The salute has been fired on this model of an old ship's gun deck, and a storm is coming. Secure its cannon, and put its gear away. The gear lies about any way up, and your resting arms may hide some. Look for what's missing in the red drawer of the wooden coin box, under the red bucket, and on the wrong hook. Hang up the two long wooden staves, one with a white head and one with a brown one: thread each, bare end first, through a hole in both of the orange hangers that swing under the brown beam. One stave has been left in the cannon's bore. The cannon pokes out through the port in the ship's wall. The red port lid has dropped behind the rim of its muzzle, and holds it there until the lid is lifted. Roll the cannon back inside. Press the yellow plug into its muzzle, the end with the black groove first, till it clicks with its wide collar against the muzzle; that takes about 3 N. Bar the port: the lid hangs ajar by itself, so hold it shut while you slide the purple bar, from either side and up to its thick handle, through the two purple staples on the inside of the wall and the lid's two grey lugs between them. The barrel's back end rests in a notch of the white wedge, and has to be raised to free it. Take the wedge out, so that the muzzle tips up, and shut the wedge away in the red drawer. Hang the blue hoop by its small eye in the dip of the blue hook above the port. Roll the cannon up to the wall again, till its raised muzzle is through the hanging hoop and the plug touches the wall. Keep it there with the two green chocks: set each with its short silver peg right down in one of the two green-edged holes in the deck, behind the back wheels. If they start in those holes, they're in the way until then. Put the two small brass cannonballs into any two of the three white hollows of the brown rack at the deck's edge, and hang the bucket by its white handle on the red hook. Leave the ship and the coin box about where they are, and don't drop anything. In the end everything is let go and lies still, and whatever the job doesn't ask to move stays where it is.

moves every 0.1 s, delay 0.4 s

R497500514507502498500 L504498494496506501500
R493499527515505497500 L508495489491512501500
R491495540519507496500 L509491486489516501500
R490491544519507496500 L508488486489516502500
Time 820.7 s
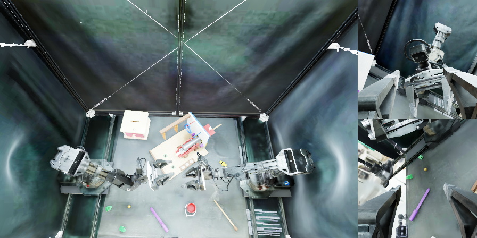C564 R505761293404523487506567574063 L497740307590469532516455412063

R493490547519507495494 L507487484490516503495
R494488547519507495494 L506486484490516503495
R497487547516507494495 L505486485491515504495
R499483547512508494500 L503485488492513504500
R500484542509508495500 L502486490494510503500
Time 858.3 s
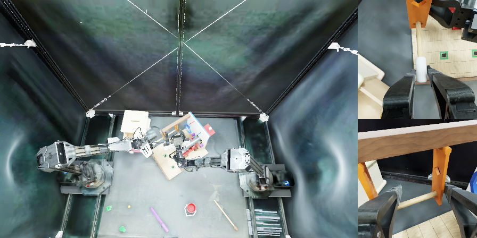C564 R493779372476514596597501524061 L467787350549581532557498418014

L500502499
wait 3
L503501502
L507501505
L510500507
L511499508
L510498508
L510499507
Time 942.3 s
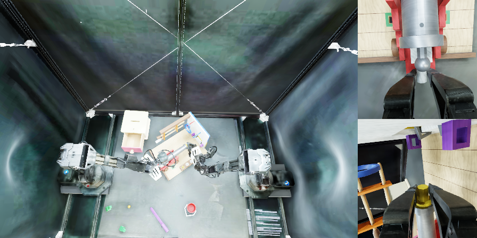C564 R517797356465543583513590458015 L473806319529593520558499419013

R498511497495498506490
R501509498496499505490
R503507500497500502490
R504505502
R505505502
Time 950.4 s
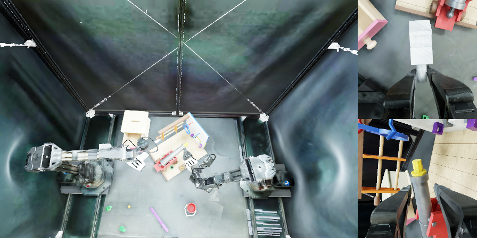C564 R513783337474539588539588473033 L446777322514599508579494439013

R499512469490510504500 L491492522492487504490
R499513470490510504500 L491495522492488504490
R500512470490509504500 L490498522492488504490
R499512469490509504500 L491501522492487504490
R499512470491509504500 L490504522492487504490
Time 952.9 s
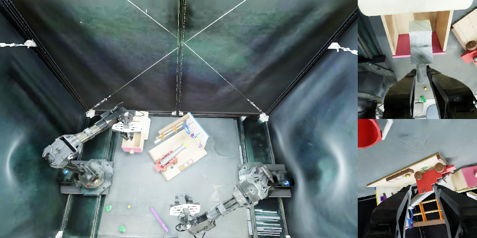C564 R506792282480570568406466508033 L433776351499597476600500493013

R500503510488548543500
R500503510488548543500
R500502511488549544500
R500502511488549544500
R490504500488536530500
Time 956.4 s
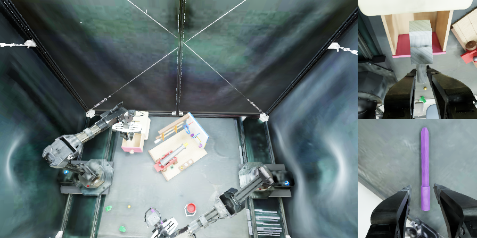C564 R479802246473591532576500565033 L433776351499597476600499493013

R498499504
R499499502
hold
hold
hold
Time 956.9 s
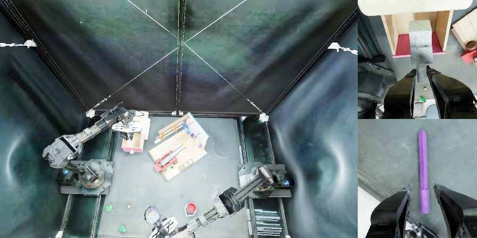C564 R478802248474591532578500563033 L433776351499597476600499493013

R498509503 L503512502500500499490
R497519507500499500500 L506522506502498498490
R496527512500498500500 L504531504
R497531515 L500535501
R497526513 L499537501
R498520509 L498538502
R500515505 L496537501
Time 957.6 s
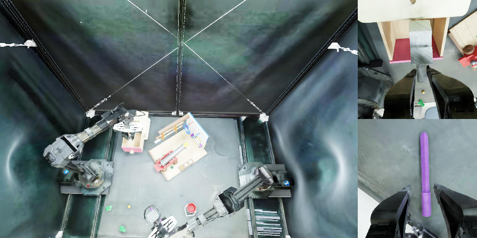C564 R477805248473591531577502563033 L435779352501597478600497494013

R502509503 L495539501
R502506503 L494543500
R502506503 L493546501498501503490
R502505502 L493535500497501503490
R502504502 L492513495497501503490
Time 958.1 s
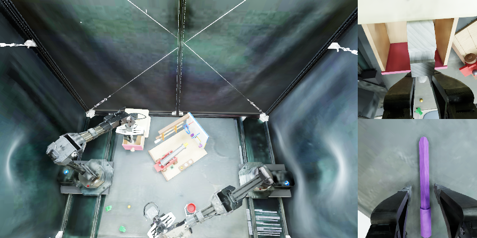C564 R475812252473591530577502564033 L436788352504598479600495496013

R502504502501499499466 L494506494497501503490
R501503501501499500466 L494505494498501502490
R501488502500499500480 L495504495
R502473502499500500488 L495504495
R506466508497499503488 L496503496498501501514
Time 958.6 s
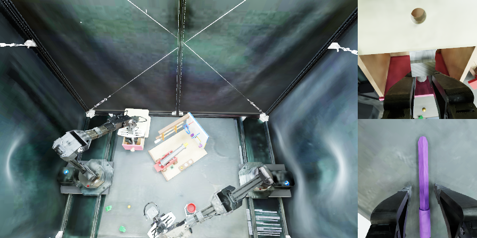C564 R475813252473591531577501564019 L435799352501597477600498495013

R508460513494498507488 L496503496498501501509
R510458520490498511490 L494486494497500503506
R514459525488498513490 L493469491496500504500
R518458530486497515490 L495456494497500503500
R522457533485497516490 L500451499
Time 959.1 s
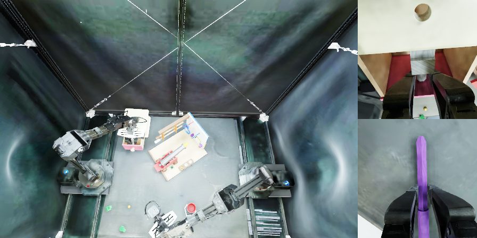C564 R478808255472591529576502565013 L434799352500597476600498494022

R521460532485497515490 L505463498506501498500
R520465530486497514490 L509474498512501497500
R517474523489497512490 L512483498513502496500
R516477522490497511490 L511491492517503495505
R517478522490497511490 L510496488520502495505
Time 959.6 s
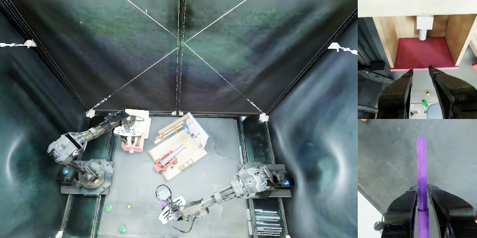C564 R486793268454588510571530564013 L431785348496596472600503494021

R515480521490497511490 L508498481523503496506
R513484519491498510490 L505500476524504498500
R511487516492499509490 L502504477525504498505
R511488515492499508490 L501507481525504498500
R510490515492499508490 L502510486524504496505
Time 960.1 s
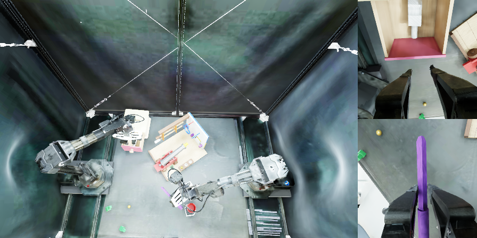C564 R493783280440580495562550561013 L435781345502600499600498494027

R509491516492500508490 L503513489522505495500
R509493516491501507490 L499516493521503498500
R508493515491501506490 L496518495520501502500
R507494513491502505490 L496519499521501502505
R507496511492502505490 L498520501521502501505
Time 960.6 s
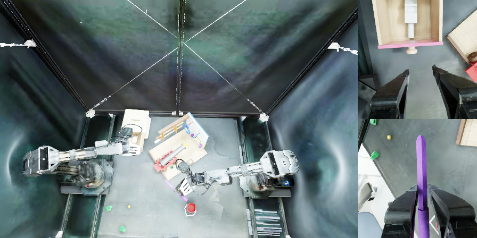C564 R499779287432571485553562558013 L436784337507594534600496492034

R507497510493502505490 L500521504521503500505
R507497511492501505490 L502522506522504499500
R509496515491501506490 L501523509522504499500
R511496518490501507490 L500522510521503500500
R507497513492501505490 L499515507514503502500
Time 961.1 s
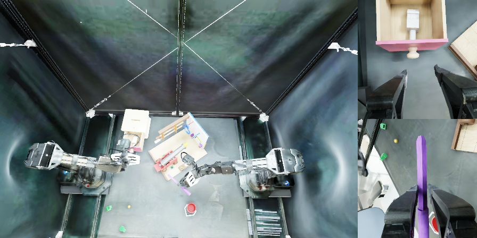C564 R502777294426564479546571553013 L435792336507580560600495494039

R506497511493500504490 L497507505508502503500
R507497508494499504490 L497503503503501503500
R507497509495499505490 L496502503502500503500
R506498508495499505490 L496502502501500503500
R505499506496499504490 L495502503501500503500
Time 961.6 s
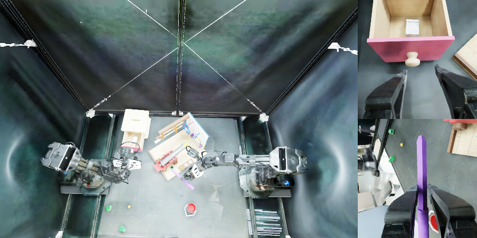C564 R506776300421556474541579546013 L435799339509564576600495492040

R504498506496499503490 L495501503501500503500
R504499506497499503490 L495502503501499503500
R504499506497499503490 L495502503
R502499505497499503490 L495501503
R501500502 L496501503
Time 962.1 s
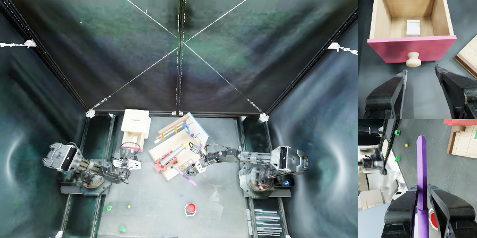C564 R509775304419550470536584541013 L434800339508564576600496492040

L497501502
R499502499 L497501502
R499502499 L497501502
R499502499 L497501502
R499503499 L497501502
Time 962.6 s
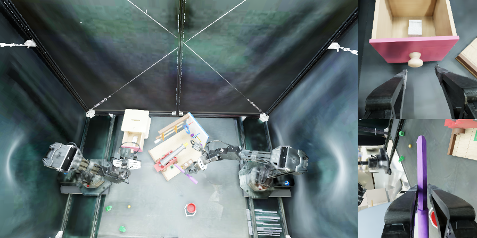C564 R511774306417547468533586540013 L434800339508564576600497493040

R500503499 L498500501
R500502500
hold
hold
hold
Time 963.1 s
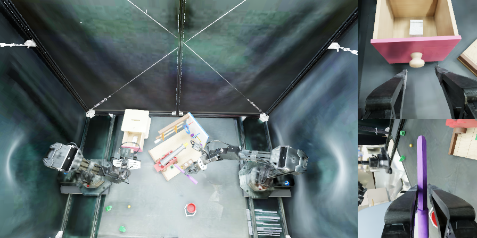C564 R510774306417546467532586539013 L433800340507564577600498493040

hold
L500501510
L500503520
L500503528
L501502532
L503501535
L503501537
L504500536
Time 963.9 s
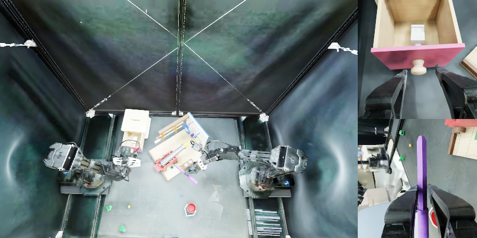C564 R510775306418546467533586539013 L433800345506563577600499493040

L506499532
L509498526
L509497522
L510496518
L509496516
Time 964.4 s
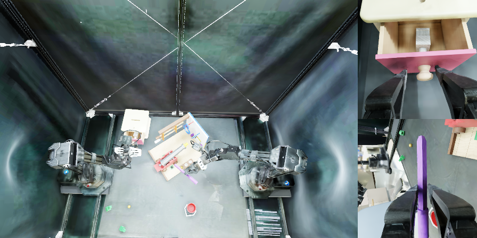C564 R510775306417546467533586539013 L432801359505563577600501493040

L509496514
L508496511
L508496510
L508496510
L508496511
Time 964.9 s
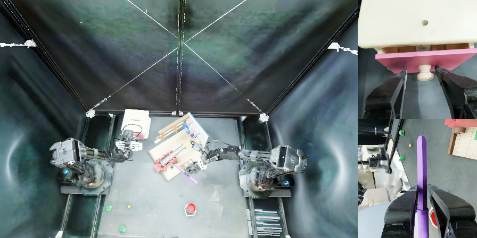C564 R510775306417546467533586539013 L433802367505564577600501493040

L508496510
L507495508
L507495505
L507495504
L506496503
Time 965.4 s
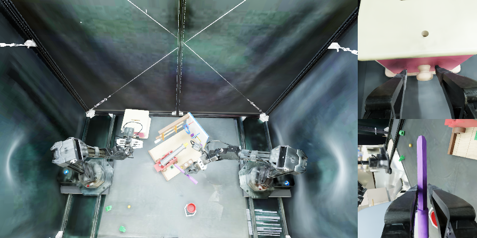C564 R510775306417546467533586539013 L433802370505564577600501493040

L506496503
L507495504
L505496503
L504497502
L502498501
hold
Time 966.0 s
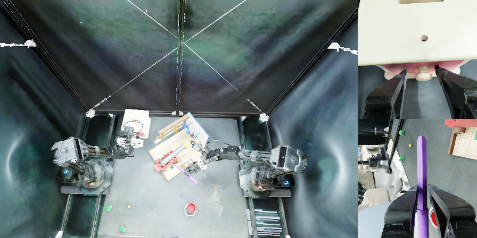C564 R510775306417546467533586539013 L434801371506563577600500493040

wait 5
L499493487
L497486475
L506483465500504503500
L512486461500508507500
L510493471500507507500
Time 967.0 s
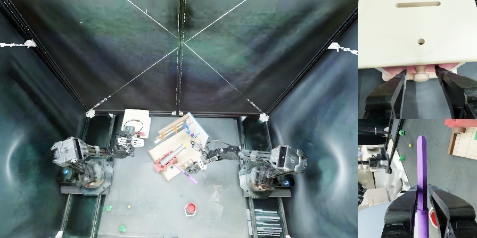C564 R510775306417546467533586539013 L434800372506563577600498494040

L517492474501509508500
L522491474502510510500
L525490473502512510500
L527491471501513510500
L528491471502513511500
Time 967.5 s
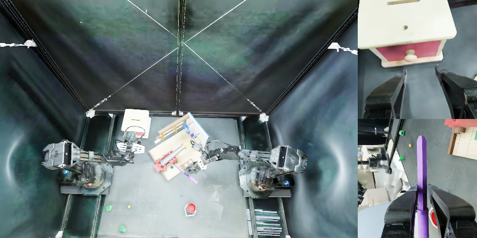C564 R510775306417546467533586539013 L439793360507563578599505487040

L526492473502512510500
L527491472502512511500
L528490471502513511500
L526490473502512510500
L527490471502512510500
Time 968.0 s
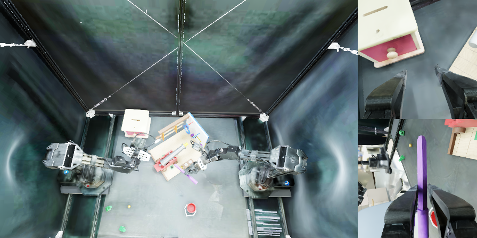C564 R510775306417546467533586539013 L450787349512562578593520470040

L528490470503513511500
L527491472502512510500
L527490471502512509500
L529489471502513510500
L527489472502512509500
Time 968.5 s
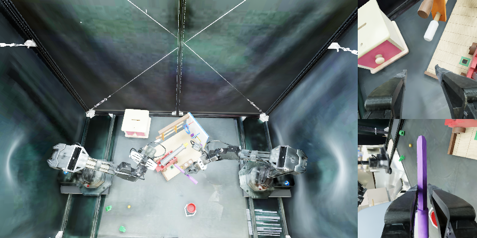C564 R510775306417546467533586539013 L462782339516561577583535456040

L527490470502513509500
L528489469503513510500
L527489471502512509500
L528489470502512509500
L529488469502513509500
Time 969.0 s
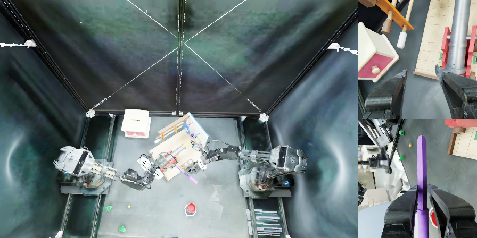C564 R510775306417546467533586539013 L472777330519562576569547445040

L527489470502512508500
L527488469502513508500
L528487469502513509500
L527488470502512508500
L527488469502513509500
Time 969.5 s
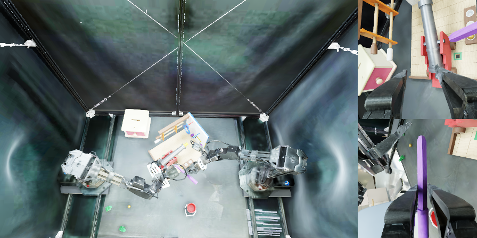C564 R510775306417546467533586539013 L485772318523563574549559435040

L529487468502514509500
L526488471501512507500
L527489470502513509496
L529489468502515510500
L521492475501511507500
